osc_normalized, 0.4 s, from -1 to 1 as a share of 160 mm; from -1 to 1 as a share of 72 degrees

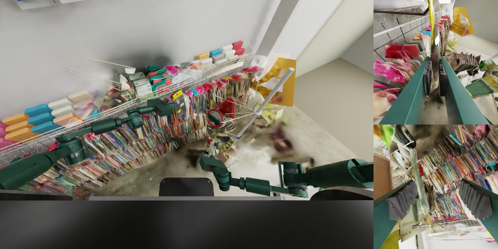R 336 -149 703, 72 12 -68, 13 94 31, 65. L 628 82 913, 56 -69 -45, -70 -69 19, 11. Base. Camera 60 -1 1590, 51 0 -86, 0 -100 0

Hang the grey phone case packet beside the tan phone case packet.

[0.000, 0.000, 0.000, 0.000, 0.000, 0.000, -0.59, -0.082, -0.016, 0.006, 0.003, 0.002, 0.002, 1.00, 0.000, 0.000, 0.000]
